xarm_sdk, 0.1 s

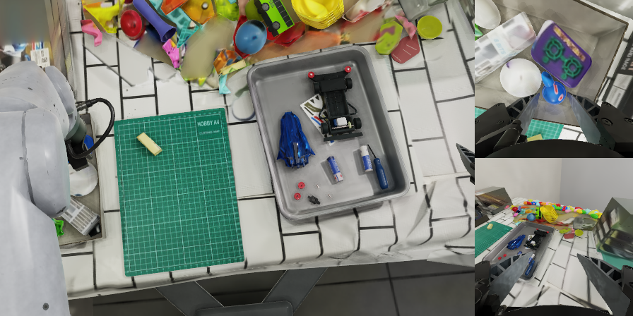R 356 -385 202, 74 34 -58, 40 -92 -2, 78. L 457 278 21, 0 0 -100, 94 34 0, 50. Camera 155 14 997, 24 -2 -97, -9 -100 0
right.set_servo_cartesian([355.6, -385.4, 201.7, -177.6, -54.3, 21.6])
right.set_gripper_position(850)
left.set_servo_cartesian([456.6, 277.9, 20.8, 179.7, 0.0, 109.6])
left.set_gripper_position(543)

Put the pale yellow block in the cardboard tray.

left.set_servo_cartesian([458.9, 278.1, 46.9, 179.6, 0.0, 109.7])
left.set_gripper_position(535)
